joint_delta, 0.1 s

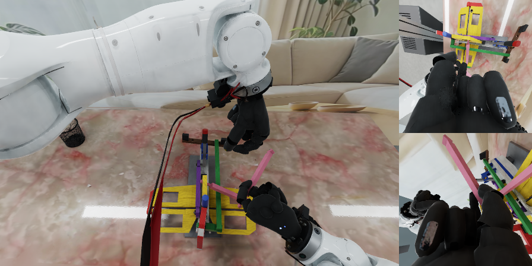R joints -88 -28 36 -103 -109 42 -37, 372 -145 192, 75 36 -55, -26 -61 -75, 10, tips 7 -146 184, 14 -154 177, -26 -133 97, -14 -131 88, 7 -125 77. L joints -7 -90 2 -65 -12 -18 -70, 395 -88 319, -39 52 -76, 47 -59 -65, 24, tips -41 134 191, -34 151 184, -41 124 94, -31 126 85, -12 122 85. Camera 96 -12 689, 68 -1 -73, 0 -100 1

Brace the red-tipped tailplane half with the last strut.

R521524495464440459451490t500500500i500500500r500500500 L472522507419528426535503t501500500i500499500r500500500l500500500
